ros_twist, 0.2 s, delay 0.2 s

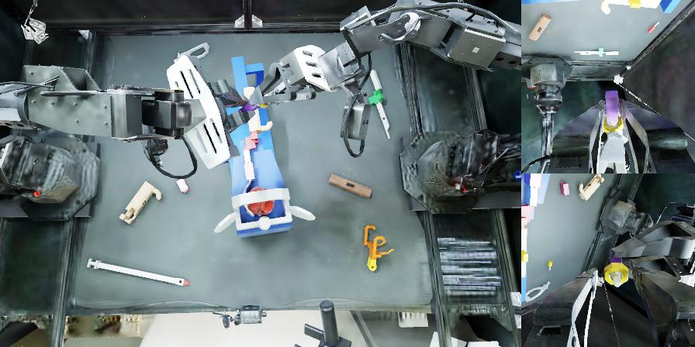R 42 -29 342, -19 77 -62, -38 52 76, 34. L 32 -3 329, 37 -54 -76, 90 40 16, 11. Camera -198 -18 812, 25 -1 -97, -2 -100 1

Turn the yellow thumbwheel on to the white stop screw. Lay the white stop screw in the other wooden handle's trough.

right_twist: {linear: {x: -0.004, y: -0.005, z: 0.001}, angular: {x: -0.01, y: 0.00, z: -0.01}}
right_gripper: {position: 0.035}
left_twist: {linear: {x: 0.000, y: 0.000, z: 0.000}, angular: {x: 0.00, y: 0.00, z: 0.00}}
left_gripper: {position: 0.000}
